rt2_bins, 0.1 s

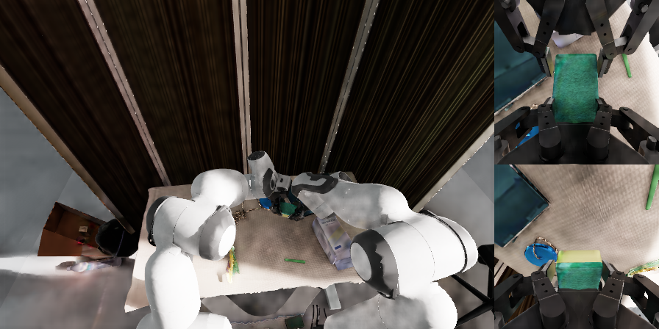R 484 -129 163, 17 44 -88, -93 36 0, 64. L 501 -80 161, -14 -35 -93, -94 35 1, 49. Camera -104 66 1131, 67 0 -74, -2 -100 -2

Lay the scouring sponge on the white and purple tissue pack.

0 129 128 127 128 128 128 186 128 128 128 128 128 128 227
